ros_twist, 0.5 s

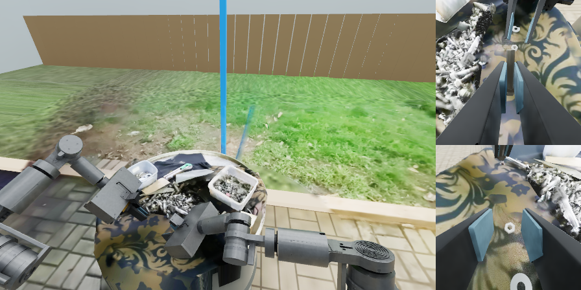R 470 149 38, 34 70 -63, 90 -43 0, 33. L 505 242 76, -12 -64 -76, -98 18 0, 7. Base. Camera 66 0 612, 85 0 -53, 0 -100 0

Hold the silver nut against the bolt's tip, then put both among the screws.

right_twist: {linear: {x: 0.002, y: 0.000, z: 0.003}, angular: {x: 0.01, y: 0.00, z: -0.01}}
right_gripper: {position: 0.033}
left_twist: {linear: {x: 0.007, y: -0.015, z: 0.025}, angular: {x: -0.38, y: 0.08, z: -0.16}}
left_gripper: {position: 0.000}
cmd_vel: {linear: {x: 0.000, y: 0.000}, angular: {z: 0.000}}
